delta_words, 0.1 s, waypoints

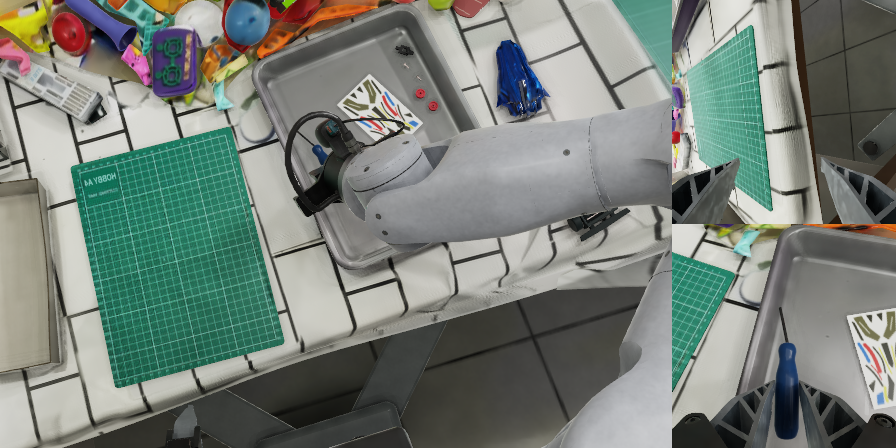R -8 1034 319, -28 88 39, 82 0 58, 15. L -175 1062 -1, -9 67 74, 8 74 -66, 58. Camera 1105, 0 97 23, 100 0 0

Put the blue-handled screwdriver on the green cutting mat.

R near 1 tipaway 0 close 15 L left 1 away 1 tipaway 0 open 1
